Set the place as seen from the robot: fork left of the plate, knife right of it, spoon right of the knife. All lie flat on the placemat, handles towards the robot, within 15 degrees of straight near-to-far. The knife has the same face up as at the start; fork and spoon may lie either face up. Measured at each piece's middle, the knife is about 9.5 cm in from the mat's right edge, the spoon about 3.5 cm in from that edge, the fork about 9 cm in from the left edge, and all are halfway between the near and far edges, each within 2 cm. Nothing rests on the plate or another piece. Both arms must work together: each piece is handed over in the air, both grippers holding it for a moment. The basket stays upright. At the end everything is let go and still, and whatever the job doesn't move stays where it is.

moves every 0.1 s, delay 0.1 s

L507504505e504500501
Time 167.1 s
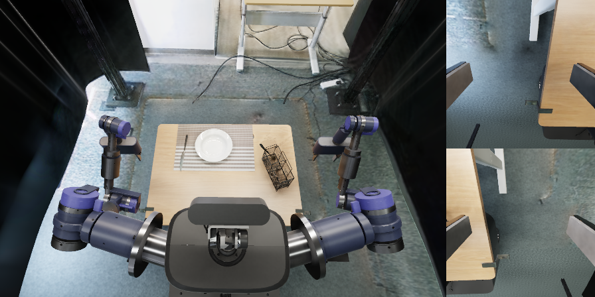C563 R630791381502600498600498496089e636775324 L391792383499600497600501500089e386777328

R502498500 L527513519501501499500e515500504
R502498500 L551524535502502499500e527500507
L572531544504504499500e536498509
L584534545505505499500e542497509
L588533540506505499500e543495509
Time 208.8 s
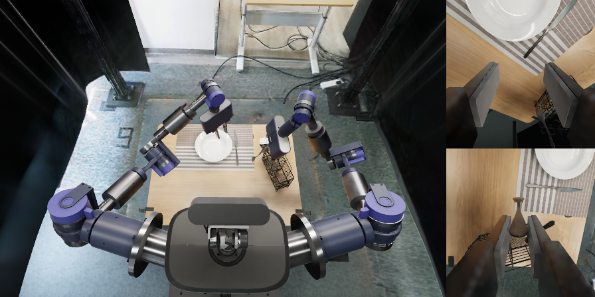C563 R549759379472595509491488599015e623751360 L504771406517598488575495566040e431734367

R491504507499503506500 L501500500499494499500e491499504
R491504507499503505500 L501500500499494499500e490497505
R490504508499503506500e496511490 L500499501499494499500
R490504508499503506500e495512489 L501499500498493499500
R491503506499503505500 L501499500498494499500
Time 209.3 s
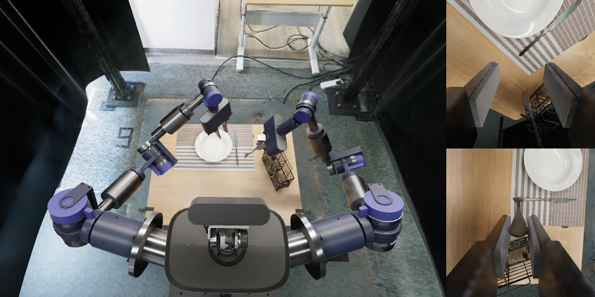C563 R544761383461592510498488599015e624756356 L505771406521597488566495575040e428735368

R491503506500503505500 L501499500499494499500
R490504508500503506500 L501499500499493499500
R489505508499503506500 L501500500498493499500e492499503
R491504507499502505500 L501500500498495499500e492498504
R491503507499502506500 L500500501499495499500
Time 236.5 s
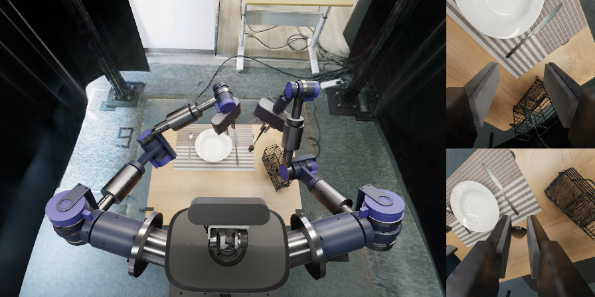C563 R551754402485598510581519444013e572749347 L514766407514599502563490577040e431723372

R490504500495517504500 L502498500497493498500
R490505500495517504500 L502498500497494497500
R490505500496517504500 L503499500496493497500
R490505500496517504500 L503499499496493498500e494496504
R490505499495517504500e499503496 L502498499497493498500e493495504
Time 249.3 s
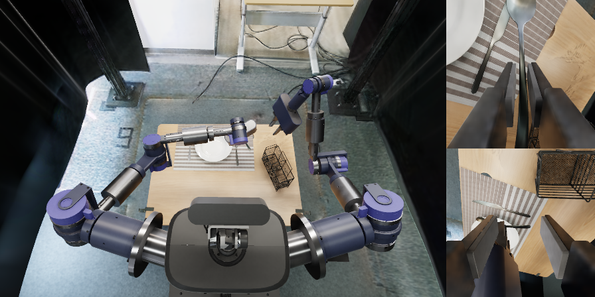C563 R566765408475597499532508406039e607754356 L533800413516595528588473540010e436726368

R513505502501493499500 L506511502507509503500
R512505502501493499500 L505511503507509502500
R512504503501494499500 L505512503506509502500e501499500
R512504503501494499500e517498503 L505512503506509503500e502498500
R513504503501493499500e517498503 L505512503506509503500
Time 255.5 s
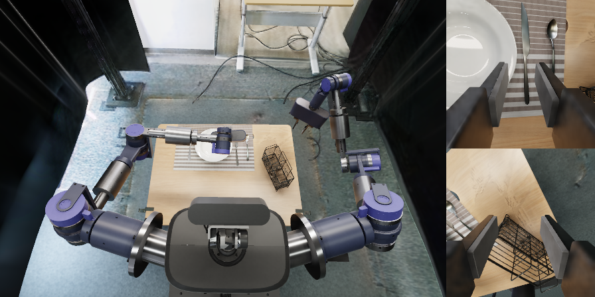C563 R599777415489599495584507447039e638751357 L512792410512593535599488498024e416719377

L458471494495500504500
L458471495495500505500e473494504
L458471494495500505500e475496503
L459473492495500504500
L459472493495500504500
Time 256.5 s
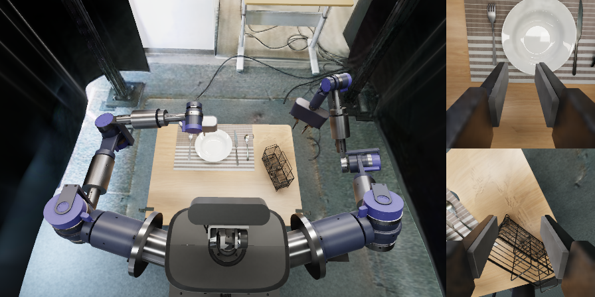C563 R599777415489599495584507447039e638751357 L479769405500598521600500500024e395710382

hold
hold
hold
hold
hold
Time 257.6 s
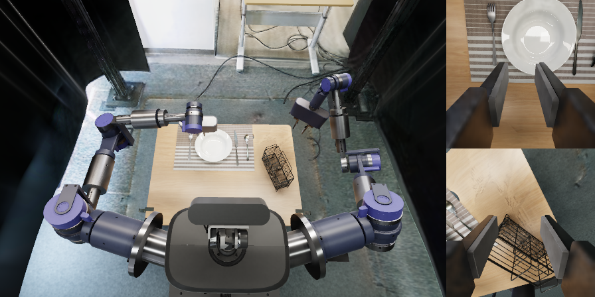C563 R599777415489599495584507447039e638751357 L479769405500598521600500499024e395710382

done
